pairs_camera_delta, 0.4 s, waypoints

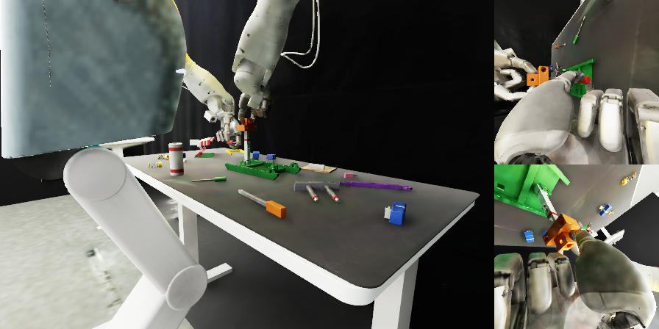R -1 -154 927, -33 79 52, -73 14 -67, 25, tips -36 -79 201, -33 -110 201, -18 -75 101, 2 -78 93, 20 -85 82. L -68 -86 1010, -18 59 -79, 36 78 50, 11, tips -41 90 191, -42 110 193, -21 77 100, 0 79 94, 18 86 83. Camera 200, 0 -98 -19

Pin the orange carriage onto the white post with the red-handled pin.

R: position x=+0 y=+7 z=+1 rotation rx=+0.1 ry=-0.1 rz=+0.0 grip=-25 ring ring_x=+0 ring_y=+0 ring_z=+0 | L: position x=+0 y=+0 z=+0 rotation rx=+0.0 ry=+0.0 rz=+0.1 grip=-11 index index_x=+0 index_y=+0 index_z=+0
